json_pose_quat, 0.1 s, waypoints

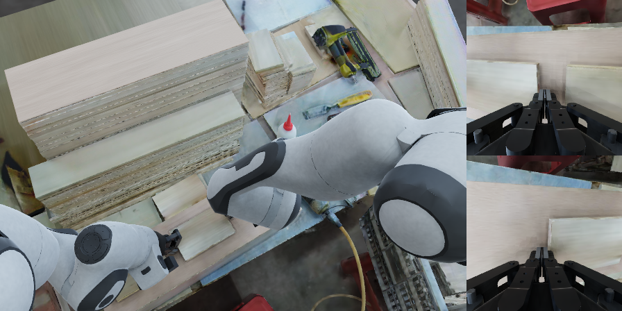R 491 -43 119, 3 36 -93, -31 89 34, 1. L 441 134 119, 14 -32 -94, -24 91 -34, 1. Camera 156 48 1097, 45 -13 -88, -27 -96 0
{"right": {"position": [0.491, -0.043, 0.119], "rotation": [0.043, -0.150, 0.971, 0.179], "gripper": 0.001}, "left": {"position": [0.441, 0.134, 0.119], "rotation": [0.048, -0.133, 0.975, -0.169], "gripper": 0.001}}

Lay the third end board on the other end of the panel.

{"right": {"position": [0.491, -0.043, 0.129], "rotation": [0.041, -0.150, 0.971, 0.180], "gripper": 0.000}, "left": {"position": [0.442, 0.138, 0.129], "rotation": [0.048, -0.132, 0.975, -0.169], "gripper": 0.000}}
